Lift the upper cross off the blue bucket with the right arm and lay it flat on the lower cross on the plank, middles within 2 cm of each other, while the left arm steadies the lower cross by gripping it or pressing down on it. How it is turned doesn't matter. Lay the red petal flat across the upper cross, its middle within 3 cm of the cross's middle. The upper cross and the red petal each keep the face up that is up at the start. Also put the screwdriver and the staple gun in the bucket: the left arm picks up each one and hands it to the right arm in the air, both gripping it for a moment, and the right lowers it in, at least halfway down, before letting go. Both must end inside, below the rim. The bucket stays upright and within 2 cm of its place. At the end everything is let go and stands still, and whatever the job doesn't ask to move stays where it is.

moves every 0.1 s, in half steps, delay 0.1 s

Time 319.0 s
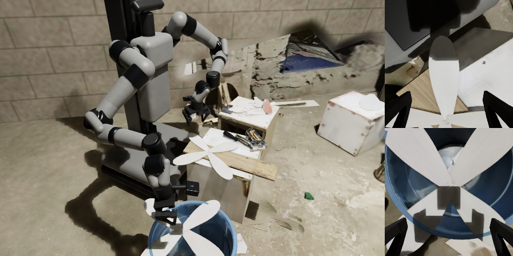C534 R481667372526597500499500400089e408614432 L499659496497600509587499549078e530583569

R515568498 L485576506
R515564494 L486570508501498502500
R517548493 L489556504
R515538494499502498500 L489544504
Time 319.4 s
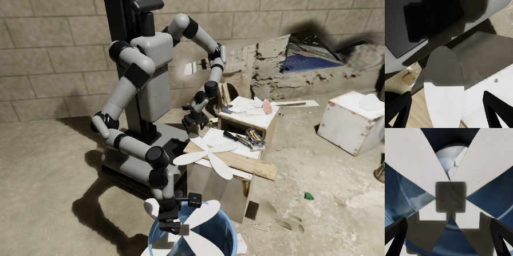C534 R483680372526597501499502400089e413618434 L498672497496599510586499550078e528590568

R512532493 L492534502500498500500
R511530496 L492528502
R508524498 L492524502
R506512499 L496514500
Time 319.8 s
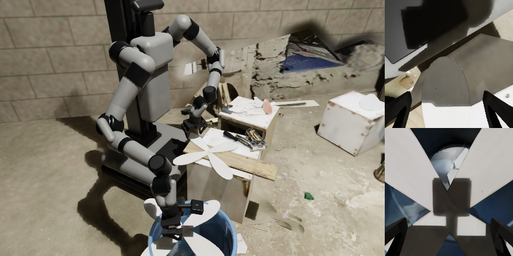C534 R485687371526596501498502400089e417620435 L497679498496599510586499551078e527594567

R505508497 L496508502
R507510496 L496506500
R505514497 L496508502e493514504
R506514499 L496510502e493514504
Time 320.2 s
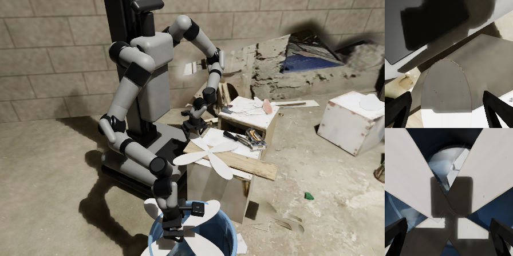C534 R486689371526596501497502400089e418620435 L496680498495599510586499551078e526595567

R504510500 L498506501
R504508500
R504510498
R504508498
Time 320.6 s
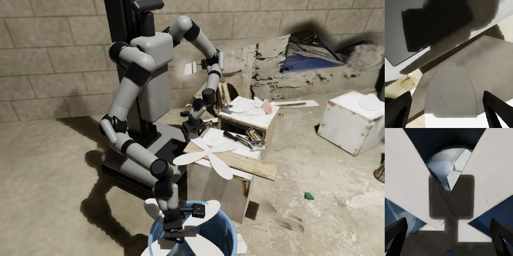C534 R486691371527596501497502400089e419621436 L495681498494599509586500552078e525597568

R504502498
R504498498498498501460 L500500500500500500460
R501500497498498501460 L500500500500500500460
R500500500498498501460 L500500500500500500460
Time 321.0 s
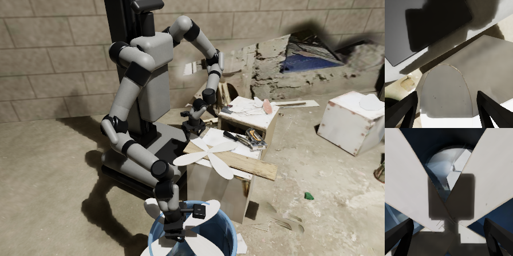C534 R487692371527596501498501400071e420621436 L496681498494599509586500551064e525597568

R497502499498500501460 L503500501500500500460
R498502501498500501460 L501500502500500500460
R498502501501500502460 L500500500500500500460
R497502499
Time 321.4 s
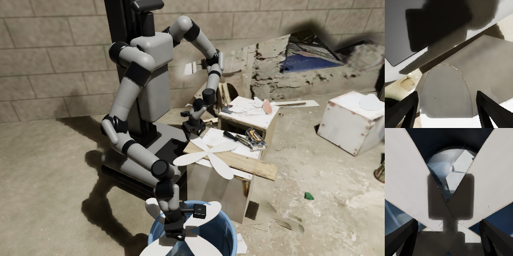C534 R487692370527596500498501400066e420621436 L496681498494599509586500551063e525597568

hold
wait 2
R498490501
R498480501
R501454502
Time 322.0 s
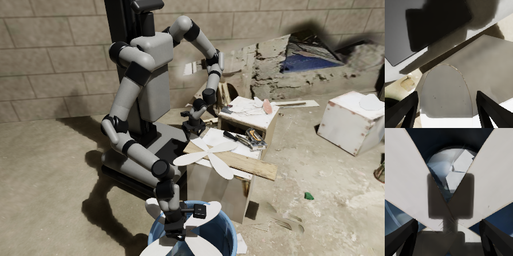C534 R487691371526597501498501400066e420620435 L496681498494599509586500551063e525597568

R504430498
R508414502498496496490
R513410511498494496490
R523430542502484499490
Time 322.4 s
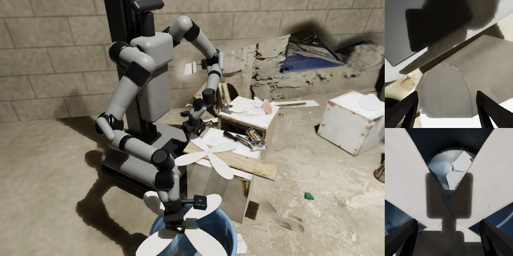C534 R487679371526597500500500400066e416618433 L496681498494599509586500551063e525597568

R530448559504476498490
R535466568504472498490
R533482573504474498490
R532490571503474501490
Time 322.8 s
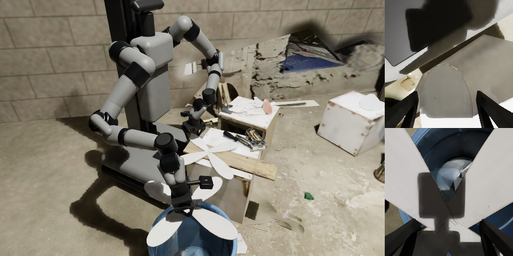C534 R493669381526597503515499401066e412614432 L496681498494599509586500551063e525597568

R529492573503476501490
R528490571502476499490
R525488571501478497490
R520496573502480499490
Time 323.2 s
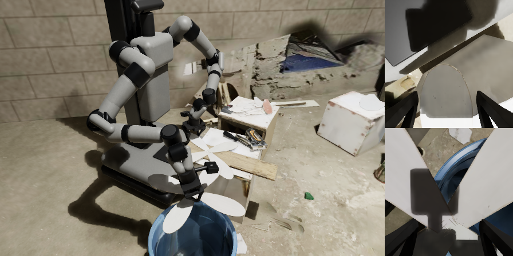C534 R499668395525596508530500405066e411614431 L496681498494599509586500551063e525597568

R517498577501480502490
R516496575501482502490
R511494544500488500490
R512492542499490498490
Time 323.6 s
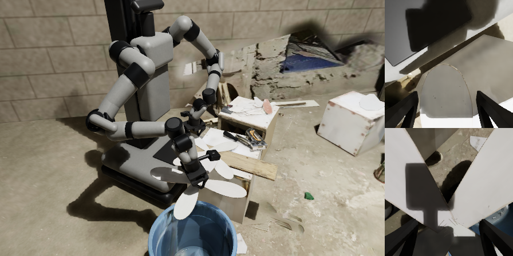C534 R502669410523597513543502410066e410614432 L496681498494599509586500551063e525597568

R515494556499486498490
R518494579501482497490
R513492545499490498490
R517488539496490497490e508486489
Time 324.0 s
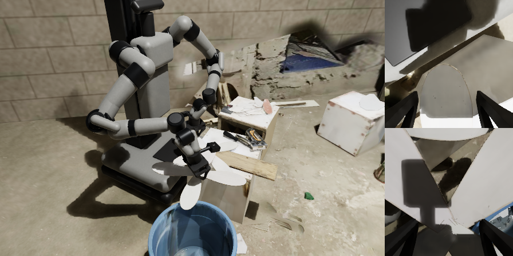C534 R503670422521596516551503414066e410614432 L496681498494599509586500551063e525597568

R519490551496488497490
R520492574501484497490
R516490541501492497490
R519490540498496496490
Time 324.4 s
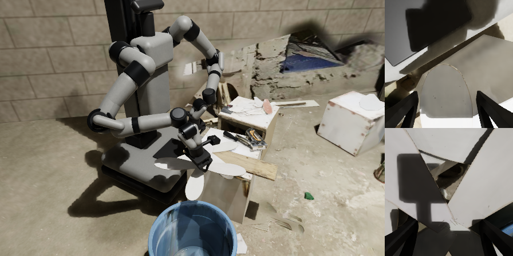C534 R505671433519597517557503418066e412612431 L496681498494599509586500551063e525597568

R524492553496496497490
R527496579501492497490
R523490542500496496490
R526488534
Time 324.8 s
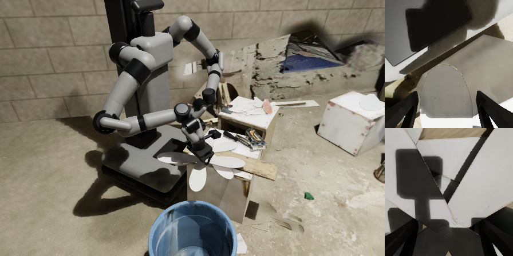C534 R507672445518597518560504420066e417614431 L496681498494599509586500551063e525597568

R529494548
R530500575
R523496542
R524496528
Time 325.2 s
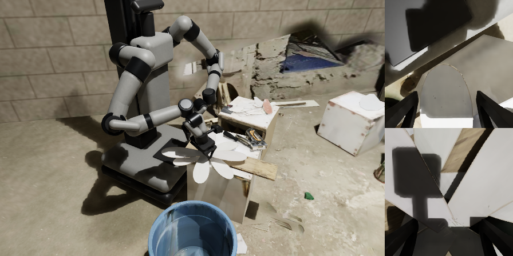C534 R511672456519597518561503421066e422616433 L496681498494599509586500551063e525597568

R521502530e528504505
R518506540e527506508
R517500534
R513498516
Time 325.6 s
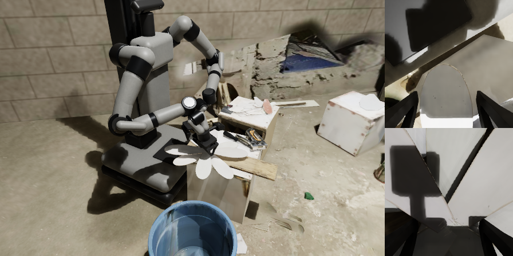C534 R514674462519597517560502420065e427618435 L496681498494599509586500551063e525597568

R511500512
R508504510
R508506514
R508506511
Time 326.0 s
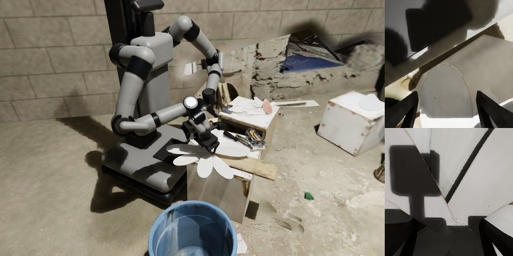C534 R515675464520597517560501420065e429619436 L496681498494599509586500551063e525597568

R506506511
R503506505
R502510504
R503506501
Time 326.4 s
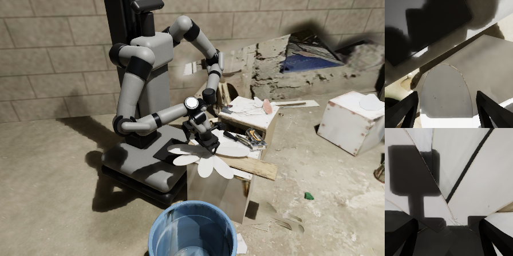C534 R516677466520597516560501420065e430620438 L496681498494599509586500551063e525597568

hold
R504494500
R504494500
R504496500
R502498499
R503498501
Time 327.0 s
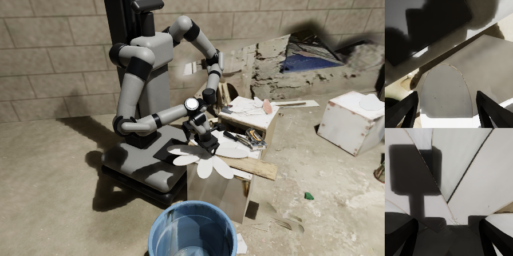C534 R515678466519597516560502420065e429621438 L496681498494599509586500551063e525597568

hold
hold
R502498499500500500520
R500498500500500500520
R500500500502500499519
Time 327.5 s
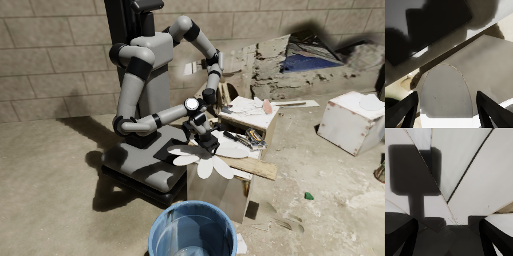C534 R515678466520597516560501420073e429621438 L496681498494599509586500551063e525597568

hold
hold
R496502505
hold
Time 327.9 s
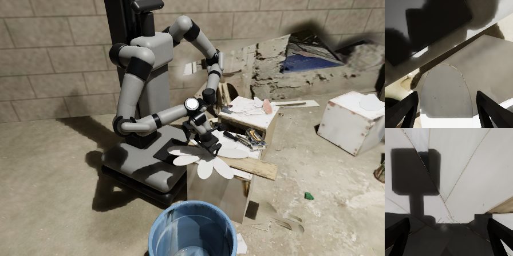C534 R516678465520596517560501420084e429621438 L496681498494599509586500551063e525597568

hold
hold
R501492502
R500486500
R502470499 L500500500500500500514
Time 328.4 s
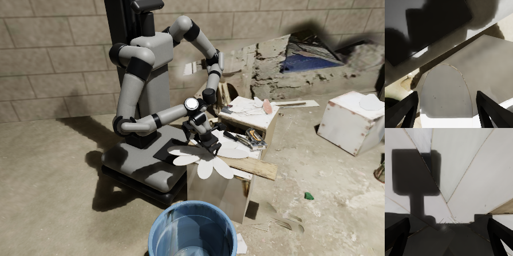C534 R516677466521596517560501420084e429621438 L496681498494599509586500551063e525597568

R499458498 L500500500500500500510
R502448499498496501500 L500500500500500500509
R501446497
R506454494498490496500 L502490499
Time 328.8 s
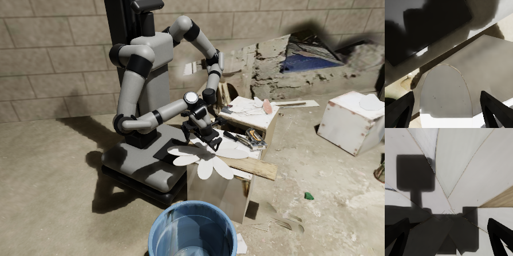C534 R517669466521596517561500421084e431617435 L496681498494599509586500551072e525597568

R511462494497486495500 L501480497
R510476497496480493500 L508462507500496500500
R514480497497476490500 L518446515500492500500
R511488496497478490500 L533446532499488498500
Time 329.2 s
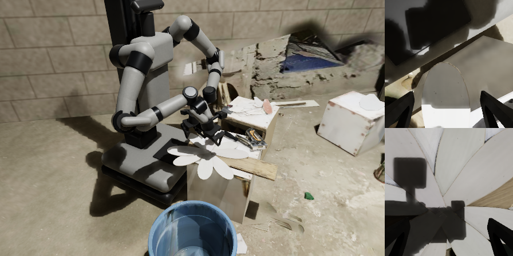C534 R519662466524595517569496428084e432612431 L496677499493599510585501552072e526594570

R510492492496482493500 L545450541501484497500
R509492495497486495500e499478485 L539458542502484499500
R511492494497486495500e500476484 L541462541500482500500e490458556
R517488489493484492500 L542464543498478501500e485458561
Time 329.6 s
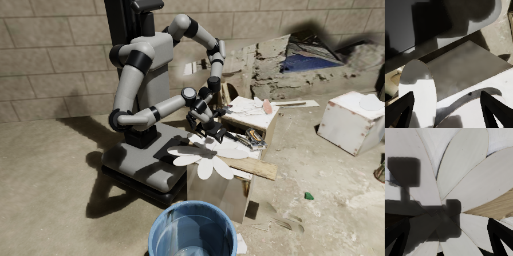C534 R521660467527594520577491437084e430609429 L504669507494599510580499560072e526584579

R512494489494484494500 L541470550499478503500
R512492489493482492500 L541476546499474507510
R515490490494478489500 L554472532497468506510
R517488486494478489500 L565478515497462506506
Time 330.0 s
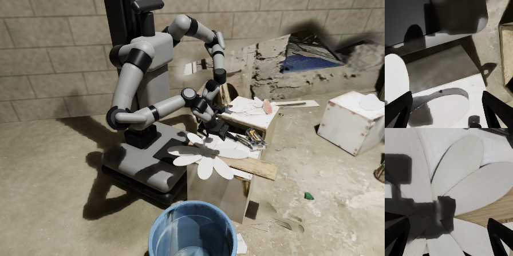C534 R523658467530593521584484449084e429606427 L512663515490599508569502572078e524577588

R517488486492478490500e498466483 L561486503497460511500
R515490490492476490500e501464481 L562492493497460511500
R518486488492476489500 L559490486495462512500
R517490489494478489500 L560492488495460512500e502510504
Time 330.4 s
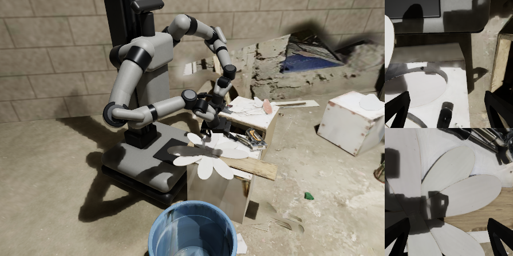C534 R527656466534591524590475465084e429601424 L523661516481598502547507588081e523573591

R517490486494478489500 L560492485495460512500e502514504
R519488485493478488500e502470487 L554496491496460514500
R520488487494478489500e507468487 L550502495499462514500
R520486487492476490500 L555494488496462514500
